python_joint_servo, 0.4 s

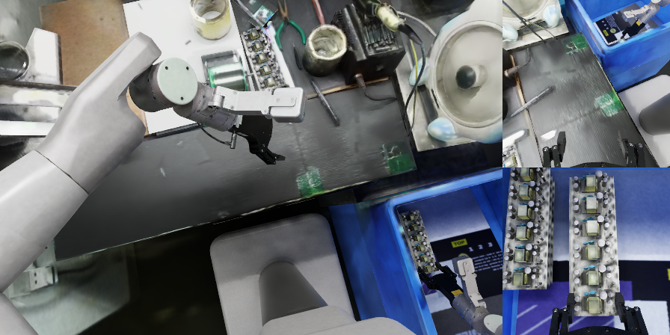R joints -16 40 -96 -34 103 -50 13, -40 -467 -286, 50 1 -86, 0 -100 -1, 52. L joints -99 26 113 -79 -62 7 -59, 395 -49 174, -27 -64 -72, -92 38 0, 69. Camera 266 38 773, 14 -3 -99, -25 -97 0
right.servo_j([-0.280, 0.705, -1.682, -0.589, 1.804, -0.867, 0.223])
right.gripper.move(0.052)
left.servo_j([-1.726, 0.453, 1.980, -1.377, -1.080, 0.121, -1.026])
left.gripper.move(0.069)

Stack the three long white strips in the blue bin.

right.servo_j([-0.286, 0.649, -1.666, -0.505, 1.826, -0.844, 0.252])
right.gripper.move(0.011)
left.gripper.move(0.070)
